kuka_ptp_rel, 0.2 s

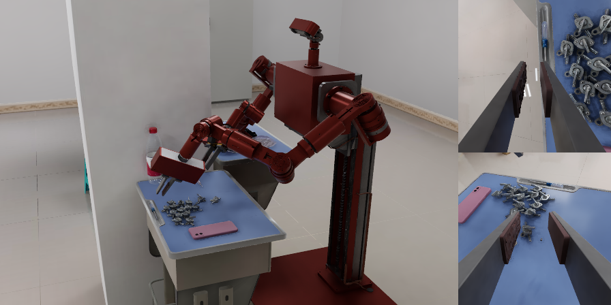R joints 131 -95 21 113 1 -93 -122, 414 -43 122, 68 41 -60, 41 -90 -15, 30. L joints -145 -91 142 -69 -43 71 49, 613 94 105, 36 -45 -82, -91 5 -42, 14. Camera 943 1677 830, -32 -88 -34, -94 34 0

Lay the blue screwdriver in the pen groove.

END
